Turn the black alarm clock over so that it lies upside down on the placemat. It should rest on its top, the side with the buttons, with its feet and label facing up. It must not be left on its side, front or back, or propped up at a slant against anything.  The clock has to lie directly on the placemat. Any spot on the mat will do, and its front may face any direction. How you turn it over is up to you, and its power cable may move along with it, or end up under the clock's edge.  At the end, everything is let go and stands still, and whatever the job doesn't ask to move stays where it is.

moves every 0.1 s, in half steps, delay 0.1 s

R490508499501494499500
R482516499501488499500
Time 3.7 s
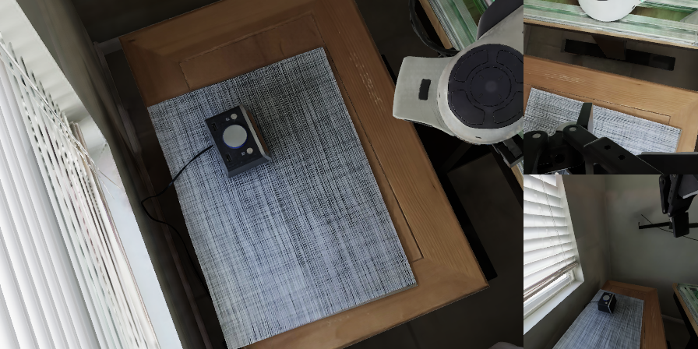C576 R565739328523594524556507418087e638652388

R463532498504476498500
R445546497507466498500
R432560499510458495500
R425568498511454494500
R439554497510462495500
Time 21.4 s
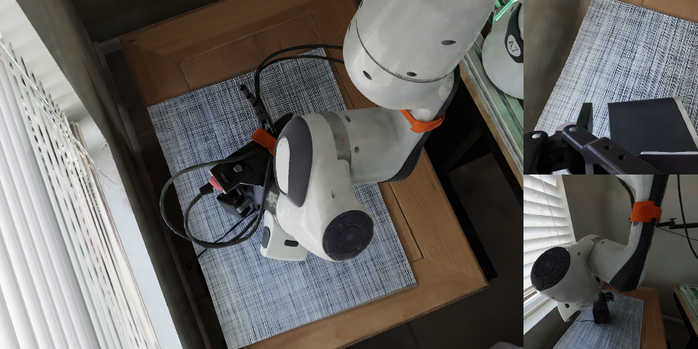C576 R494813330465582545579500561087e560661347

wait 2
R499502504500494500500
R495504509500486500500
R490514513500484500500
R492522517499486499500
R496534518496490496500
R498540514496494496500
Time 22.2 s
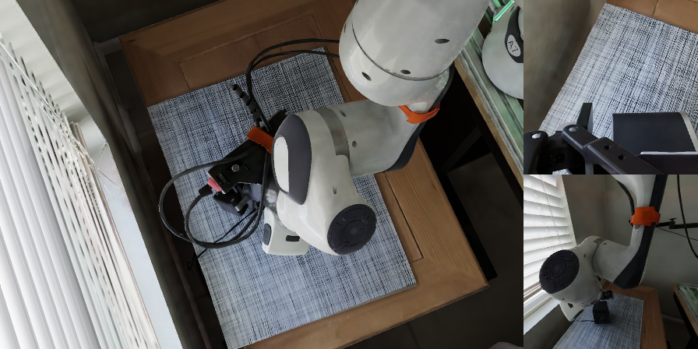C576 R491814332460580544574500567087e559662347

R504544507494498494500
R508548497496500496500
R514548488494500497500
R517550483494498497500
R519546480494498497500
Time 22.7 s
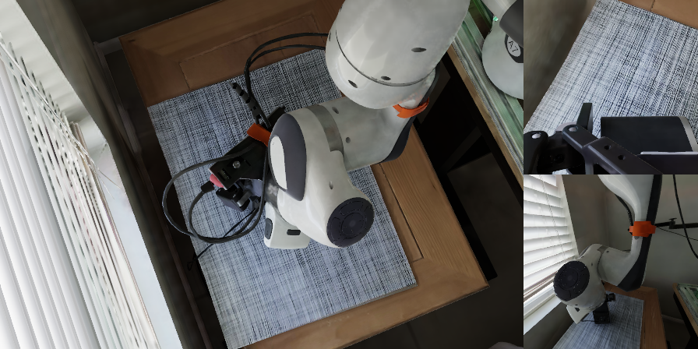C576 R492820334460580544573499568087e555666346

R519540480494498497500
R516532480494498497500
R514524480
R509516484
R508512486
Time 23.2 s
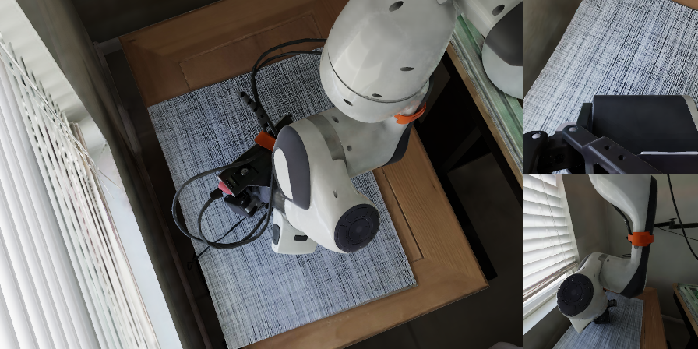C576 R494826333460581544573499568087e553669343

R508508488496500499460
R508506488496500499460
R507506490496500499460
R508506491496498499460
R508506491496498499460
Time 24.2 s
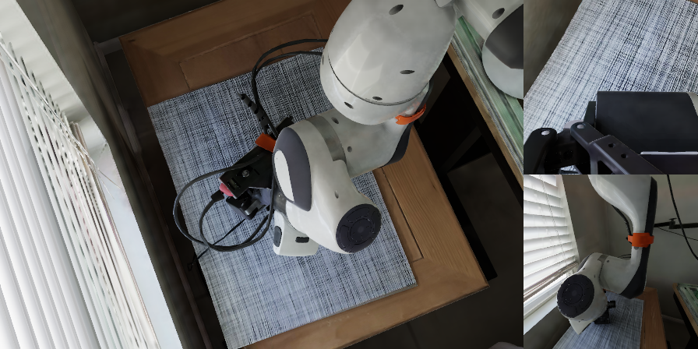C576 R494826332460581542573500569079e553669343

R505438510471500470490
R499432521468500467490
R501440525467498466490
R503452523467498466490
R509464517468496467490
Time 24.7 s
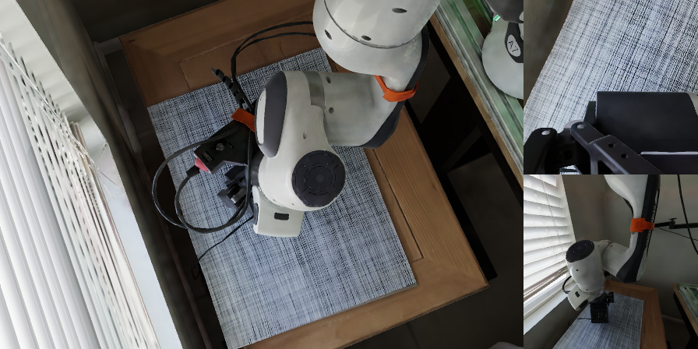C576 R494821330477594524574501567079e554664354

R510472512469494468490
R510478510469494468490
R510482510468494467490
R509488508464494466490
R510498510464492463490
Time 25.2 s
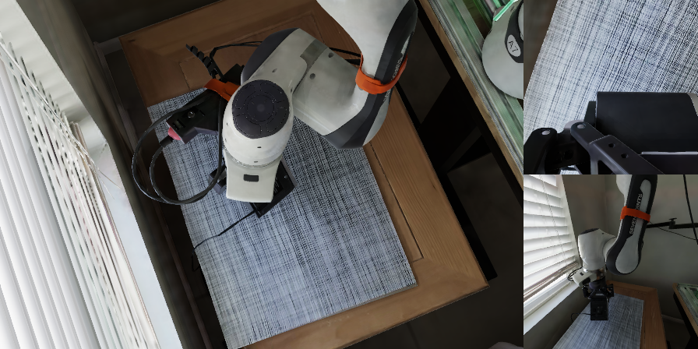C576 R494819331494600505575501566079e552662367

R513506507462492461490
R508512500461492460490
R504514493458492460490
R501514487455494460490
R501514482452494460490
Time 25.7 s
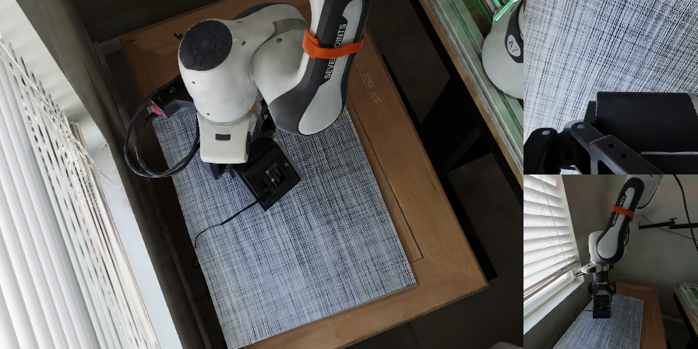C576 R496820334518597482575499566079e547669387

R501514479451494459490
R502514477448494459490
R499512475448494459490
R498512473447494460490
R496512472445494462490
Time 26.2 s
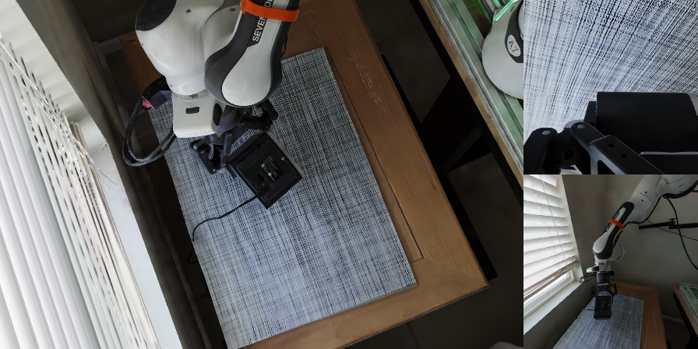C576 R497826334539583461575496566079e541685403

R496518472448496465490
R495518473451496470490
R495516476457496476490
R495510479466496484490
R494500483474496489490
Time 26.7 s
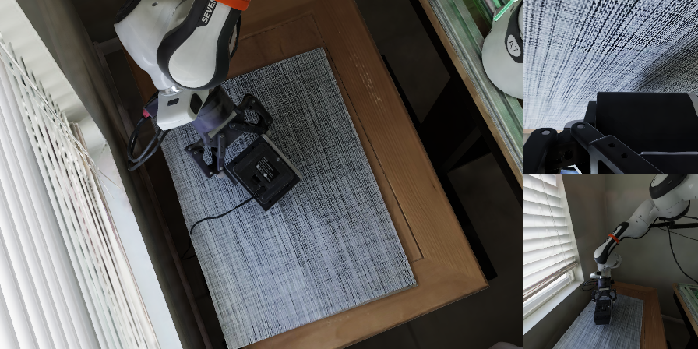C576 R498834332553565446574495567079e536704410

R494492486479496493490
R494486489482494496490
R497482492483494498490
R498484493486492498490
R500486492486492498490
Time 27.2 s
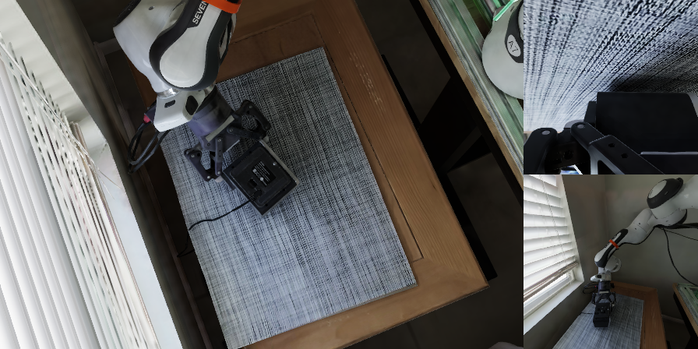C576 R497839331554561442575496566079e535712411

R500484492487492499490
R501484493487494499490
R501482493487494499490
R501482493487494499490
R501482493487494499490
R501482493487494499490
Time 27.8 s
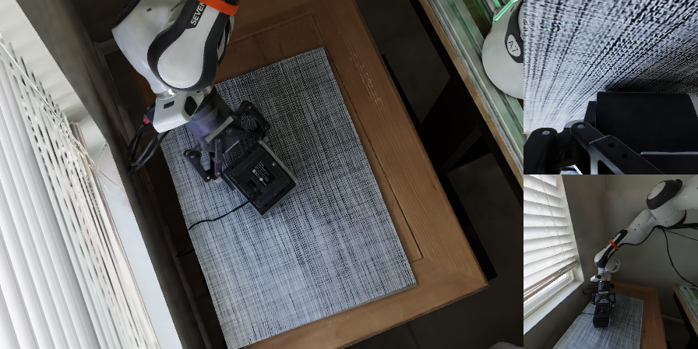C576 R497839331555560442575496566079e534713411

R500484494489494500490
R500484494492494500490
R499486499494496500490
R500490500
R500494503
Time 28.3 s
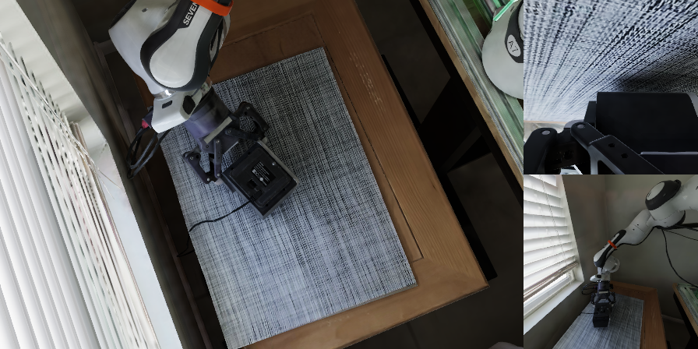C576 R497838330557557440573499568079e534713410

R501496501
R501496501
R501496501
R501496501
R501496501
R501496501
R501496501
R501496501
R501496501
R501496501
R501506501
R503516500
R503516500
R503516500
R503516500500500500514
R501514499500500500508
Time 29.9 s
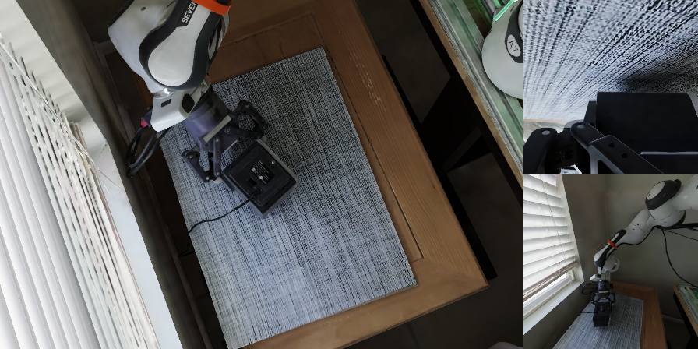C576 R497837330557557441573499569079e534713410

R501514499499500501508
R500512497
R493508504
R486504512
R472494523
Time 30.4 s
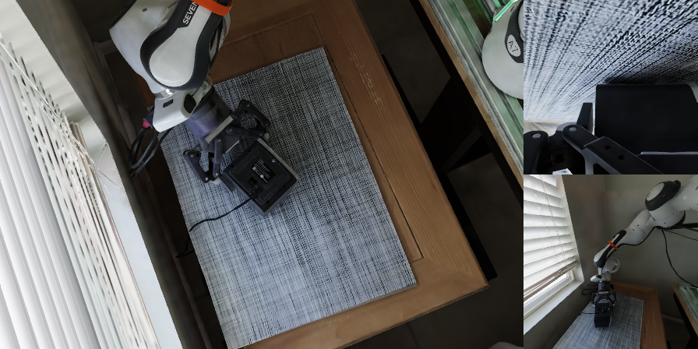C576 R497838331557557440573499569087e534714410

R463484534
R457466542
R456452546
R456432546
R457416545
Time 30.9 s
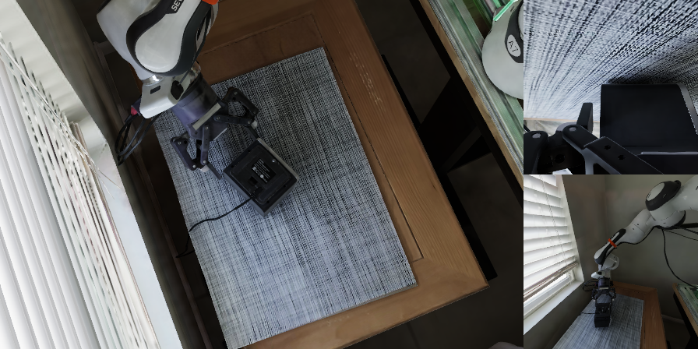C576 R491835336556557440573500568087e534713410

R464414538
R473420532
R485444522
R493466513
R499482507
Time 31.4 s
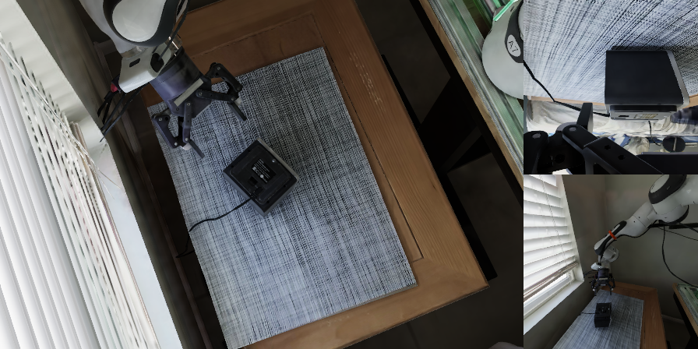C576 R486824341556557440573501569087e536708411

R502488504
R502488504
R502488504
R502490504
R500490506
R500492503
R501494501
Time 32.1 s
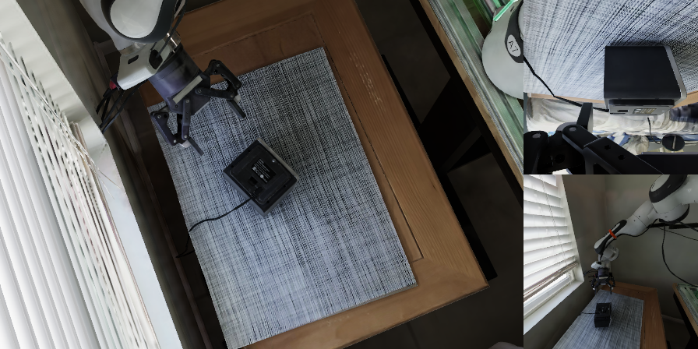C576 R485822342556557440573500569087e536707411

hold
hold
hold
hold
hold
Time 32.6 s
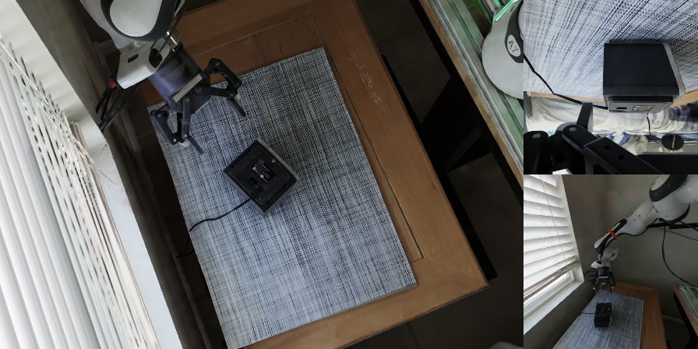C576 R486822342557557440573500569087e536706411

hold
hold
hold
hold
hold
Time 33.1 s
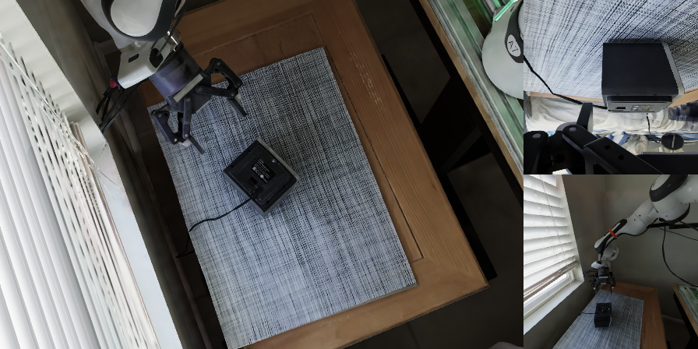C576 R486821342557557440573500569087e536706412

hold
hold
hold
hold
hold
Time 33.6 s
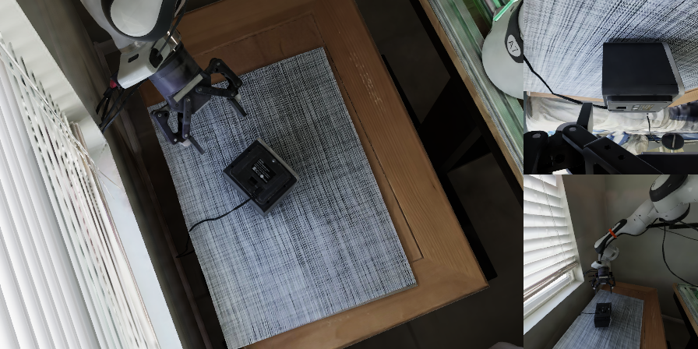C576 R486821342557557440573500569087e536706412

hold
hold
hold
hold
hold
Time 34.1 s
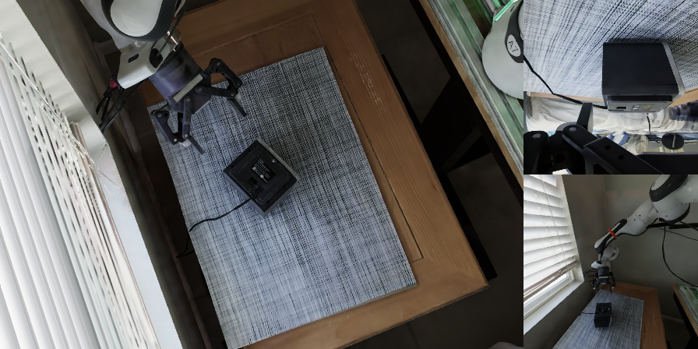C576 R486821342557557440573500569087e536706412

done
